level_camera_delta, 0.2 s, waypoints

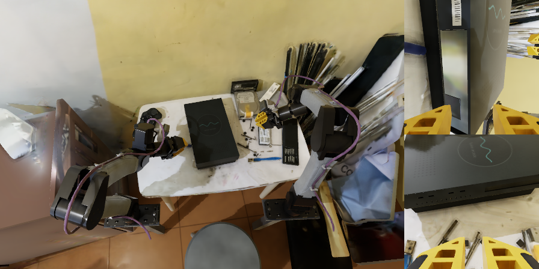R 232 786 486, -84 54 -4, -4 1 100, 10. L -82 812 386, 81 48 34, 47 -88 12, 31. Camera 915, 0 88 48, 100 0 0

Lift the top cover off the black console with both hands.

R468523497500490500499 L494510508501499497499
